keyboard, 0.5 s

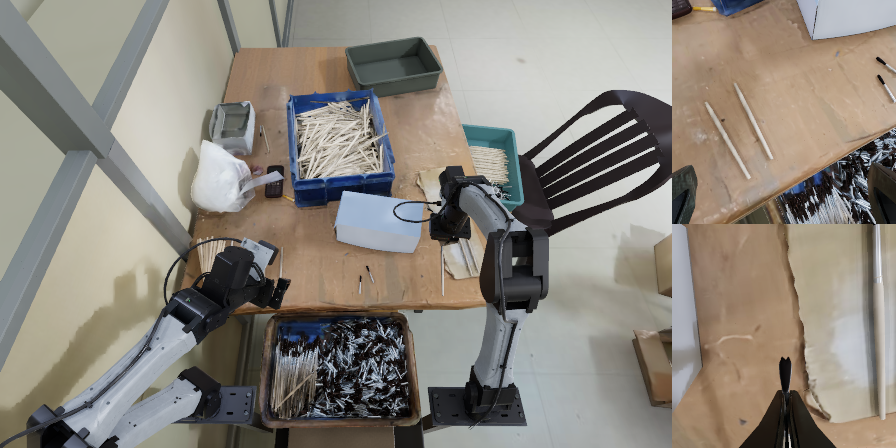R 283 887 503, 0 100 1, 99 0 -13, 4. L -170 775 354, 31 72 62, 90 -2 -43, 97. Camera 952, -1 84 54, 100 2 0

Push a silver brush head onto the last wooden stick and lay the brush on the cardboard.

R> d28 f5 w46 q8 x4
